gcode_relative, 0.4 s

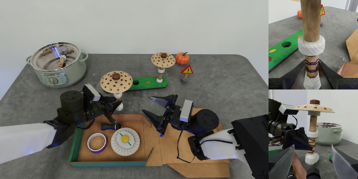R 379 -84 164, 42 90 14, 91 -42 0, 57. L 427 30 122, 61 -73 -30, -76 -65 3, 18. Camera 73 -34 605, 65 0 -76, 0 -100 0

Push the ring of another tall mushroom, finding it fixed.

T1 G91 G1 X35.7 Y78.2 Z0.3 A0.0 B0.3 C0.0 S57.0
T2 G91 G1 X-0.7 Y0.1 Z0.6 A0.3 B-0.3 C0.1 S0.0
